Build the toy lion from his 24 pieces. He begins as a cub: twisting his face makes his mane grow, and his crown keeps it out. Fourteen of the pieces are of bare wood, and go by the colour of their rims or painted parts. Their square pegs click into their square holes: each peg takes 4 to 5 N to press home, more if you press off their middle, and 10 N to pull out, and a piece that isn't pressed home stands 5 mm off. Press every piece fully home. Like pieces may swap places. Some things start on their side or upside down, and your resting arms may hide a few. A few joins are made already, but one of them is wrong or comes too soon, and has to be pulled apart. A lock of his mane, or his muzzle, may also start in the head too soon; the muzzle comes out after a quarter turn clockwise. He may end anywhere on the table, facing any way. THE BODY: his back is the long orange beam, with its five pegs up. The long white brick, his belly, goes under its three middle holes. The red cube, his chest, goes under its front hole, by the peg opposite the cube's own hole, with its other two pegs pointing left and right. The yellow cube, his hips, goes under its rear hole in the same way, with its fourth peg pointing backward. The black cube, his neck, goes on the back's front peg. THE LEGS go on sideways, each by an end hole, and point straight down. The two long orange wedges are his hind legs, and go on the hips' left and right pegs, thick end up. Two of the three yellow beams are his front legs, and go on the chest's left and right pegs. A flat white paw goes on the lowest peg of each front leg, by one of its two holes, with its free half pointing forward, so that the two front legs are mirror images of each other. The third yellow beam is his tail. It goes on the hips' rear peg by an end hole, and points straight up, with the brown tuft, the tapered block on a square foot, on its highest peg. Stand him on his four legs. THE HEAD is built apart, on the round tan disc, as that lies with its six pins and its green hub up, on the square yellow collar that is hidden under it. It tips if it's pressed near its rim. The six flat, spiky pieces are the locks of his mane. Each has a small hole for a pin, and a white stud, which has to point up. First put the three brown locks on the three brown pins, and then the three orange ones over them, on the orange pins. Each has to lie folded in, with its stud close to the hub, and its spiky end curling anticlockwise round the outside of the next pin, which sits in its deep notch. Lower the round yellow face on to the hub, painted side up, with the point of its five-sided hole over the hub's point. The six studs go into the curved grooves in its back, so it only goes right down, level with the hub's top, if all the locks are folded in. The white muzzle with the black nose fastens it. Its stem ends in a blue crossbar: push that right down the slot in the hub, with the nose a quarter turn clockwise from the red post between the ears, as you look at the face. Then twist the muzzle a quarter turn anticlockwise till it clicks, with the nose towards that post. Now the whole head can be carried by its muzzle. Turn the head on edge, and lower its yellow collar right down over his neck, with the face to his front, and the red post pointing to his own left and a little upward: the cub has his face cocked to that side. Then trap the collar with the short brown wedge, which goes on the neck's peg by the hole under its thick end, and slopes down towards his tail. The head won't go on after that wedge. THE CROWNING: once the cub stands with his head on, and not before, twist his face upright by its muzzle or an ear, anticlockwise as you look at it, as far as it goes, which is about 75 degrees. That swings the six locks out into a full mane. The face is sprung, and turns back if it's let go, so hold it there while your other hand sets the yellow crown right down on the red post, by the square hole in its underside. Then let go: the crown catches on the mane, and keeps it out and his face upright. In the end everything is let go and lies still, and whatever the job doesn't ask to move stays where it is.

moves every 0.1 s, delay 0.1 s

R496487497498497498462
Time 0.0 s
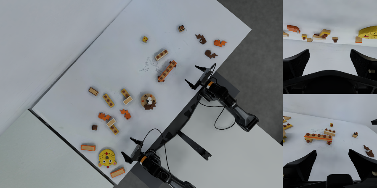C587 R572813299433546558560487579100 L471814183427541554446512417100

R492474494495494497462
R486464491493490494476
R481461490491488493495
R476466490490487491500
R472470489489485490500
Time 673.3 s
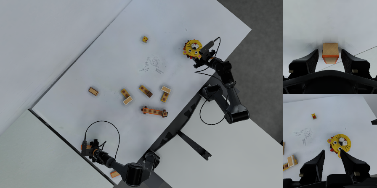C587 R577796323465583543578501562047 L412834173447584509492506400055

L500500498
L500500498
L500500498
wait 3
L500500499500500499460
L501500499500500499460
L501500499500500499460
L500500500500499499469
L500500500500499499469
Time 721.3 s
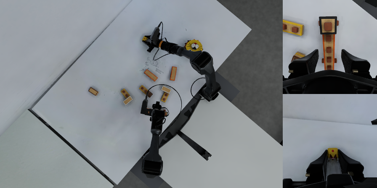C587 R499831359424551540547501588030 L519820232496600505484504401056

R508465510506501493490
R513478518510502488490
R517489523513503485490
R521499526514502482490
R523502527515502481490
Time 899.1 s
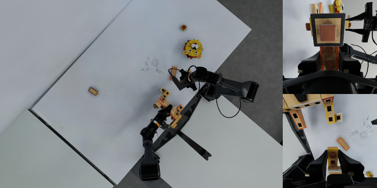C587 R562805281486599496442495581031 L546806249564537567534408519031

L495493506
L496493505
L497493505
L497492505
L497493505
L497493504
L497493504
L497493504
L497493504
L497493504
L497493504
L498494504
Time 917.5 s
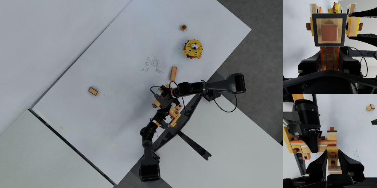C587 R532798257468594488431485571031 L545805251562536569533407519031

R499503501
R499503501
R499503501
R499503501
R499503501
R499503501
R500502500
R500502500
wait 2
R499503500501499498490
R499504499
R499505499
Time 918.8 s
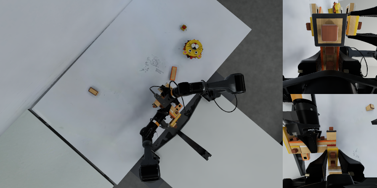C587 R531799257468594488432485572031 L545804251562536569533407519031

R499505499
R499505499500499498490
R499505499
R499506499501499497490
R500506499
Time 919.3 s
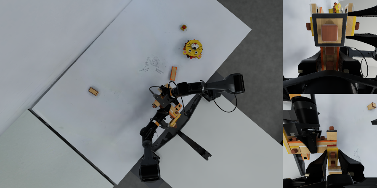C587 R531800257469594489431486571031 L544805251562537570533408519031

R500505499
R500504500 L502498500
R500504500 L502498500
R500504500 L502498499
R500504500 L502498500
R500504499 L502498500
R500504499 L502498499
R500503500 L502498500
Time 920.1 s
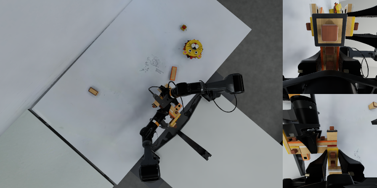C587 R531801257470595489431487571031 L544805251561537570533408520031

L501498500
L501498500
hold
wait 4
R500505500500499500490 L504490500505502499490
R500509500499498500490 L507483501508503498490
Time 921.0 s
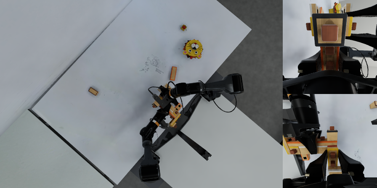C587 R531801257471595489431487571031 L544805251562537569533408520031

R499511499499497500490 L508479501510504498490
R500512499499498499490 L509476501511505498490
R501512499500499497490 L511473501512506498490
R502512499500499497490 L511473501513506498490
R502515499500499497490 L512471501514506498490
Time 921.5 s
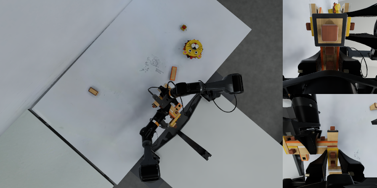C587 R530801257470595488429486569031 L544804251562536570533407519031

R501518498499499496490 L513468501515507498490
R501519498499499496490 L514467501515507498490
R502521498499499496490 L515465501517508498490
R503521499500499496490 L516462500518508498490
R503522499500499496490 L517461500518508498490
R503521499500499496490 L517461501518509498490
R503520499500499496490 L517461501518508498490
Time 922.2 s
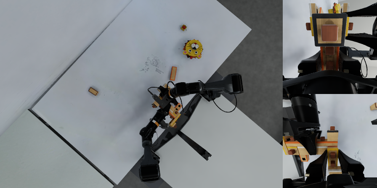C587 R530802256470595487429487570031 L544805251562536570533407519031

R503520499500499495490 L517460501518509498490
R503519499500499495490 L517460501518509498490
R504519499500499495490 L517460501518509498490
R504518499500499496490 L517460501518509498490
R504518499500499496490 L517460501518509498490
R504519499500499496490 L517460501518509498490
R503519499500499495490 L517460501518509498490
R503519499500499495490 L517461501518508498490
R504519499500499496490 L517461501518508498490
R504518499500499496490 L517461501518508498490
R501516500500499498490 L514470501514507498490
R499515500499499500490 L511477501510505498490
R499514500499499501490 L510480501509504498490
R500509499 L508483501507504498490
R501505499501500499490 L508486500506504498490
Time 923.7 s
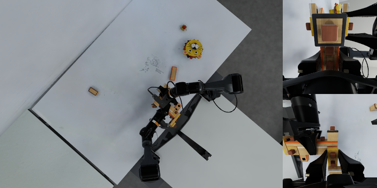C587 R530803256469594487429486569031 L544805251561537570534408520031

R502502499 L507488500505503497490
R502500500 L506491500504502498490
R502499500 L505494499502502498490
R502497500501500499490 L504497499501501498490
R502496500 L502501499499500498490
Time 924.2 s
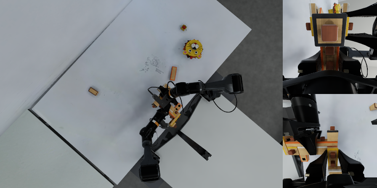C587 R530802256469594488430486570031 L544804251562536570533407519031

R502496499501500499490 L502502498
R501498499 L501503498
L501504498
L500505498
L500505498
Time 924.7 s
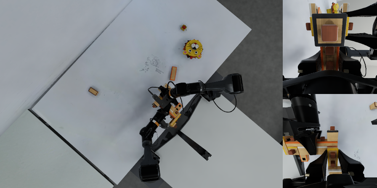C587 R531801257470595489430487570031 L544803251563535570532407517031

L500505498
L500505498
L500505498
L500505498
R500497499501500501490 L500507498497499500490
R499494499 L499509498496499500490
R500495500 L497511499495498500490
R500496500 L495513499494497500490
R499496500 L494513499494497500490
R499496500 L495513499494497500490
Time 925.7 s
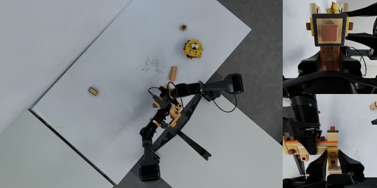C587 R531801256471595490430486570031 L545804251563535570532407518031

R499496500 L495513499494497500490
R499496500 L495513499494497500490
R499496500 L495513499494497500490
R499496500 L495513499494497500490
R499496500 L495512499494497500490
R499497500 L495512499494497500490
R499497500 L495511499494497500490
R499497500 L495511499494497500490
R499497500 L495511499494497500490
R499497500 L495511499494497500490
R499497500 L495511499494497500490
R499497500 L495511499495497500490
R499497500 L495511499495497500490
R500497500 L495511499495497501490
R500497500 L495511499495498501490
R499497500 L495511499495498501490
R500498500 L495511499495497501490
R500498500 L496511499495498501490
R500497500 L495511499495498501490
R500497500 L495511499495498501490
R500497500 L495511499495498501490
R500497500 L495511499495498501490
R500497500 L495511499495498501490
R500498500 L496511499495498501490
R500498500 L496510499495498501490
R500500500499500501490 L497509498496499500490
R500502501 L498509498496499500490
R500501501499500500518 L498509498496499501490
R500501500499500500518 L497509498496499501490
R500501500499500500514 L498508498497499501490
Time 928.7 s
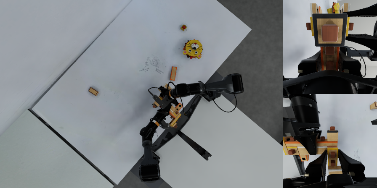C587 R531800256470595490430485570039 L544806251561538569531408522031

R501505500 L502494500503502500490
R501507499 L506485502508503500490
R501508499 L506484502508504499490
R501508499 L506484502508504500490
R504494503500500499500 L506483503509504500490
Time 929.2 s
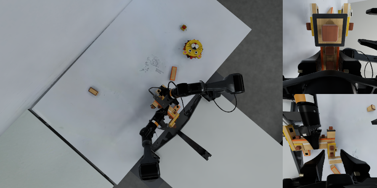C587 R531799257468594490430484569047 L542811250559544568531410531031

R508480506500500500500 L506483503509504500490
R510470512502498503500 L506483503509504500490
R510469517504497505500 L506483503509504500490
R508480515504497503500 L506483503509504500490
R507488520507495503500 L505484503508503500490
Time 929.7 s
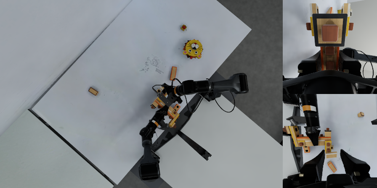C587 R532785261460591491430476567047 L543810250560543568532410528031

R508493526510494503500 L504487503506502499490
R511507532513491498500 L502490502504501500490
R513521535514489493500 L502491502503501500490
R511524524510492492500 L501492502503501500490
R514531523509491489500 L501493502
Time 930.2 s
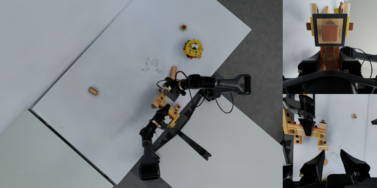C587 R535783272457590499425464555047 L543809250561541568532409525031

R516535525509491487500 L501493502
R515533522508491488500 L501493502
R517536522507490486500 L501493502
R519540523506489484500 L501493502
R517536519505491485500 L501493502
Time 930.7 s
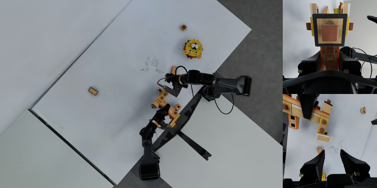C587 R540791282464593506416465541047 L543809250561540568532409525031

R516542515503492484500 L501494501
R515548514501493483500 L501495501
R514548513500493483500 L501495501
R513550511498493483500 L501495501
R513549509497494484500 L501495501
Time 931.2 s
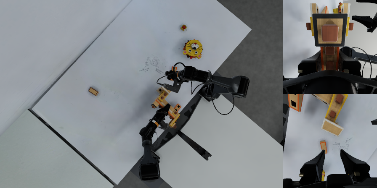C587 R546803289479597508407477529047 L543808250561540568532409525031

R513548507497495484500 L501495501
R512540504497497487500 L501496501
R511535502497498489500 L501498500
R511532501497498490500
R511530500497498491500
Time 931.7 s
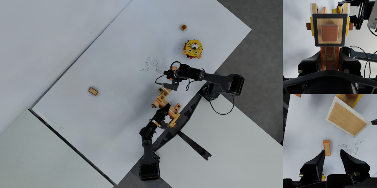C587 R549814291490599505403489524047 L544807251561539569532408523031

R511527500497499491500
R511525500498499492500
R511524499498499492500
R511523499498499493500
R511523499497499493500
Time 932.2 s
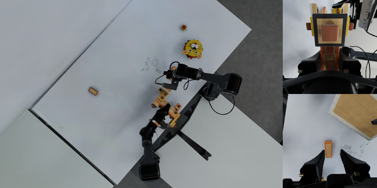C587 R550819292494600505403494522047 L544807251561539569532408523031

R511522499497500493500
R510519498497500493500
R509516497497500493500
R509515497497500494500
R509514497498500494500
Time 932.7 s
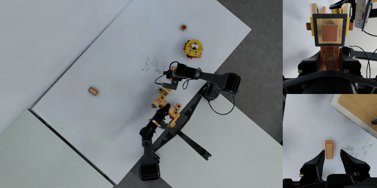C587 R551822293496600504402495521047 L544807251561539569532408523031

R509513497498501495500
R509513497498501495500
R509513497498501494500
R508513497497501494500
R508513497497501494500
R508513497498501495500
R508512497498501495500
R508512497498501495500
R508512497498501495500
R508512497497501495500
R508512497497501495500
R508512497498501495500
R509512497498500495500
R508512497498501495500
R508512496498501495500
R508512496498501495500
R508512497497501495500
R508512497498501495500
R508512497498501495500
R508512497498501495500
R508512497498501495500
R508512496497501495500
R508511496497501495500
R508511495497501495500
R509511496497501495500
R508511496498501495500
R508511496498501495500
R508511496497501495500
R508511496497501495500
R508511496497501495500
R508511496498501495500
R508511496498501495500
R508511497498501495500
R508511497497501495500
R508511496497501495500
R508511496497501495500
R508511497498501495500
R508511496498501495500
R507511496498501495500
R508511496497501495500
R508511497497501495500
R508511497497501495500
R507511497498501495500
R507511497498501495500
R507511496498501495500
R507511496497501495500
R508511496497501495500
R508511497497501495500
R507511497498501495500
R508511496498501495500
R506515498498500496500
R505518500499500497500
R508525498499500496500
R510529497498500494500
R512530496497500493500
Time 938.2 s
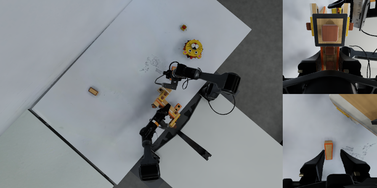C587 R550824293495600505402494520047 L544807250561539569532408523031

R512524496497500493500
R511522497497501494500
R511523497497501493500 L500498501
R512522496497501493500 L500498501
R513523495497500493500 L500497501
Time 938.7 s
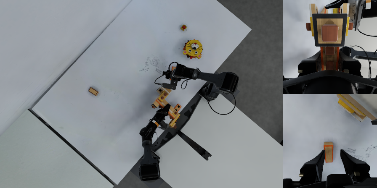C587 R550828293495600505402494520047 L543808250561540568532409525031

R514524495497501493500 L501496502
R514523495497501493500 L501496502
R514524495497501492500 L501495502
R514526495497501492500 L501495502
R514526495497501492500 L501495502
R514526495497500492500 L501495502
R514526495497500492500 L501495502
R514526495497501493500 L501496502
R514526495497501493500 L501496502
R514526495497500492500 L501496502
R513525495497500493500 L501496502
R514525495497501493500 L501496502
R514526495497501492500 L501496502
R508515498499500496500 L501496502
R502503500500500500500 L501496502
R503506500 L501496502
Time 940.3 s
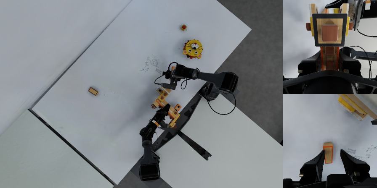C587 R549829294494600505402493520047 L543808250561540568532409525031

R505510499 L501497501
R508513497499500496500 L501498500
R509515496498500496500
R511516496498500495500
R512517496498500495500
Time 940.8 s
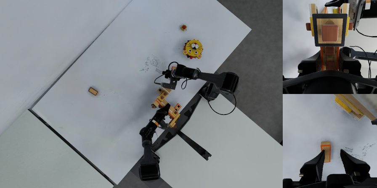C587 R548828295490599507403489520047 L543808251561540569532409524031

R513518495498500494500
R514518494498500494500
R515519494497500494500
R516520494497500493500
R517520494497500493500
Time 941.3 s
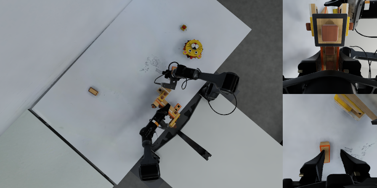C587 R547829295488599508403487520047 L543808251561540569532409524031

R517521493497500492500
R518523492497500492500
R518524492497500492500
R519525493497500492500
R520526493496500491500
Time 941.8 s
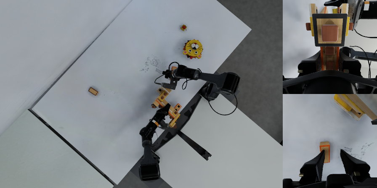C587 R547829295487599508403485520047 L544807250561540569532408524031

R519526492496500491500
R519526492496499491500
R519525492496499491500
R518525492496499491500
R518525492496499491500
R518525492496499491500
R518525492496499491500
R518525492496499491500
R518525492496499490460 L488490504504494501490
R519525492496499490460 L476481509507488502490
R517525492496499491467 L475480510508487502490
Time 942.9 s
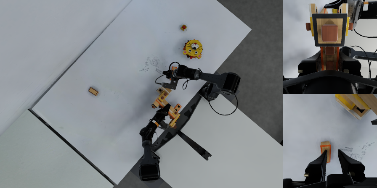C587 R548829295486599509403485520023 L543807250560539569533408524031

R519524491496499490486 L466475513510484502490
R522525490496499489500 L459471514512481502490
R523524490496499488500 L465473512511485502490
R522523490496498488500 L464479510511484503490
R519520491496498490500 L460492506508482502490
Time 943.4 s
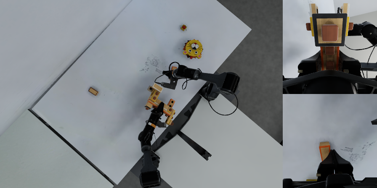C587 R548831295488599508403486521000 L531795254544527586534407512031

R515516493497499492500 L452511502502478502490
R514515493497499493500 L449522498498476503490
R514515493497500493500 L464524496495483501490
R513514494497500493500 L479523496493490499490
R513514494497500493500 L490522496491495497490
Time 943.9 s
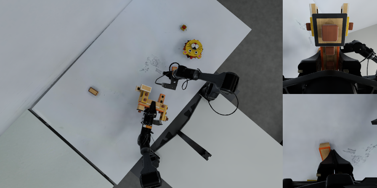C587 R549832295488599508403487520000 L518793256524518595537408509031

R513514494497500493500 L494522496491497496490
R510499492497500494500 L494523496490497496490
R507485490497500495500 L494523496490497496490
R507485491497500495500 L494523496490497496490
R502480489497501497500 L494523496490497496490
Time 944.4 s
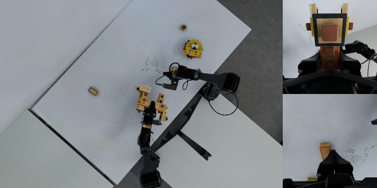C587 R549827294489599508402488519000 L517792256523518596538408508031

R499477486497502497500 L495523496490497496490
R497476485497502498500 L495523496490497496490
R496474482497502499500 L495521496491497496490
R496474479497502499500 L495518497492497496490
R495475478497502500500 L495517497493497497490
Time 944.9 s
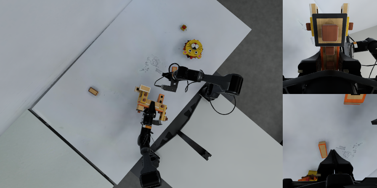C587 R545815290486599507403485518000 L517794256523520595537408510031

R494477475497502501500 L495517497493497497490
R493478471497501503500 L495517497493498497490
R493480471497501503500 L496517497493498497490
R493481469496502504500 L497516497493498497490
R493482468495502505500 L498516497493498497490
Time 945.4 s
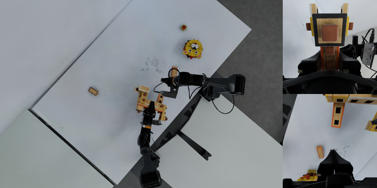C587 R540802279477597506405476518000 L516794256522520596536407511031

R493483468495502505500 L498516497493498497490
R495482467494501505500 L498516497493498497490
R497482465493501504500 L498516497493499497490
R498483466493501504500 L498516497493499497490
R501486463492501502500 L498516497493499497490
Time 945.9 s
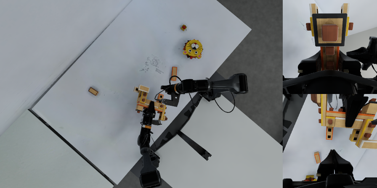C587 R536791266464593500408465519000 L516794256521520596536407511031

R503490462492501500500 L498516497493499498490
R504494465493501499500 L499516497493499498490
R504503470494502496500 L499516497493499498490
R503510475496502495500 L498516497493499498490
R503514479497502494500 L498516497493499498490
